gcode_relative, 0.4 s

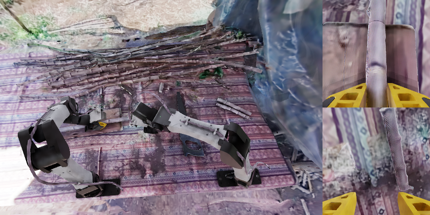R 274 76 90, 30 23 -93, 95 -19 26, 43. L 312 316 34, 8 -66 -74, -99 -13 2, 19. Camera 4 36 872, 41 -3 -91, -7 -100 0

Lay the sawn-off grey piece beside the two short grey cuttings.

T1 G91 G1 X25.3 Y31.2 Z-20.4 A-0.4 B-3.3 C10.4 S43.4
T2 G91 G1 X0.0 Y0.0 Z0.0 A0.0 B0.0 C0.0 S0.0
